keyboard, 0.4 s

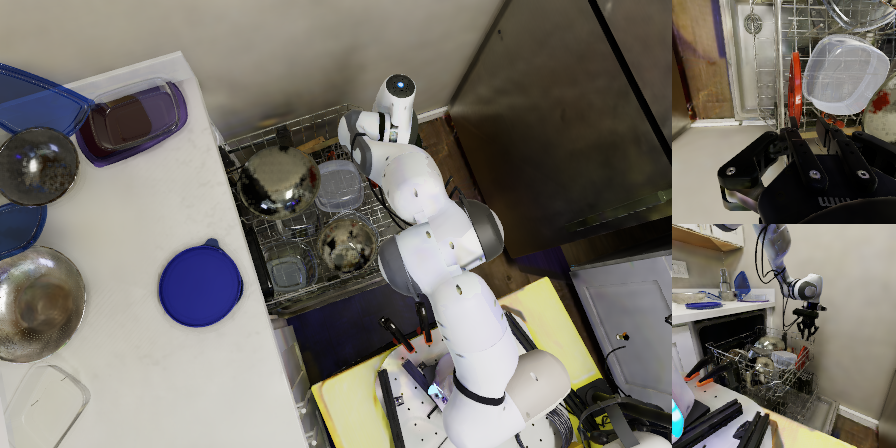R 114 1331 491, -9 99 -4, -94 -10 -32, 28. Camera 1160, 0 98 19, 100 0 0

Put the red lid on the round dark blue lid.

> a2 f27 s2 e1
